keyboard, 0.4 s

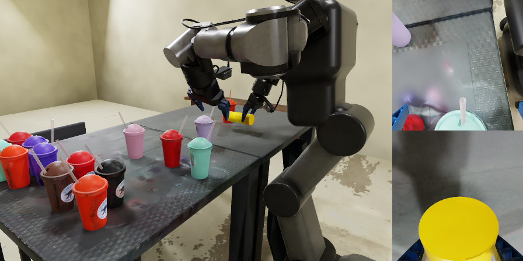R 262 384 1419, -32 94 13, -65 -11 -75, 55. L 61 233 930, 31 79 53, 73 16 -66, 101. Camera 459, 0 30 95, 100 -1 0

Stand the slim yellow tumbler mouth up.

R> a5 k1 e1 j1 x41
